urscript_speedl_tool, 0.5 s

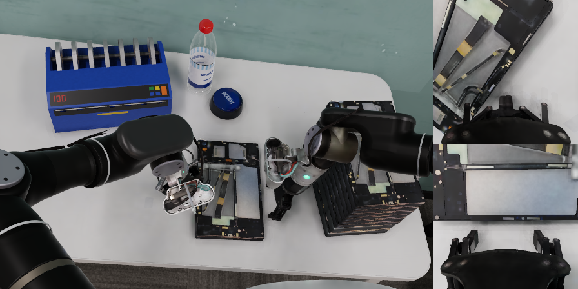R 252 909 430, -21 98 0, 0 0 100, 70. L 54 917 448, 24 96 16, -79 29 -54, 0. Camera 932, 11 84 53, 99 -13 0

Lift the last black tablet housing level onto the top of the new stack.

speedl(in_tool([0.002, 0.001, 0.006, 0.00, 0.00, 0.00]), a=5) # right
rq_move(0) # right
speedl(in_tool([0.002, -0.003, 0.000, 0.00, 0.00, 0.00]), a=5) # left
rq_move(255) # left
